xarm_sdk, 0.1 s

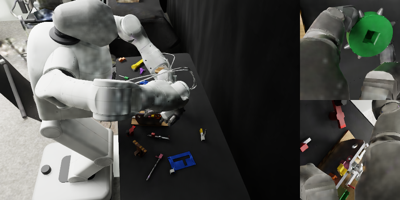R 352 -201 243, -71 -13 -69, -68 -12 72, 93, tips -62 -44 199, -62 -158 197, -24 -78 97, -5 -82 91, 16 -87 80. L 542 34 70, 39 23 -89, 54 -84 2, 40, tips -47 71 198, -47 122 199, -25 77 99, -5 79 94, 14 83 85. Camera 259 -829 1058, 8 68 -73, 99 -12 0
right.set_servo_cartesian([352.4, -201.0, 242.9, 133.8, 0.1, -79.7])
right.set_gripper_position(850)
right.move_thumb(-61.6, -44.4, 198.5)
right.move_index(-62.3, -157.7, 197.0)
right.move_middle(-24.3, -77.8, 96.6)
right.move_ring(-4.5, -81.7, 91.4)
right.move_little(16.2, -87.4, 80.4)
left.set_servo_cartesian([542.4, 33.7, 69.6, 178.8, -27.2, 33.6])
left.set_gripper_position(361)
left.move_thumb(-47.1, 71.4, 197.9)
left.move_index(-47.4, 122.2, 198.7)
left.move_middle(-25.3, 76.8, 99.3)
left.move_ring(-5.3, 79.2, 94.0)
left.move_little(13.7, 82.8, 84.6)

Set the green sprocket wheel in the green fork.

right.set_servo_cartesian([356.4, -192.9, 246.3, 135.6, -0.5, -78.8])
right.set_gripper_position(484)
right.move_thumb(-55.1, -58.6, 200.3)
right.move_index(-54.2, -139.6, 200.8)
left.set_servo_cartesian([540.5, 33.7, 77.5, 178.2, -25.5, 35.4])
left.set_gripper_position(0)
left.move_thumb(-47.3, 70.7, 198.1)
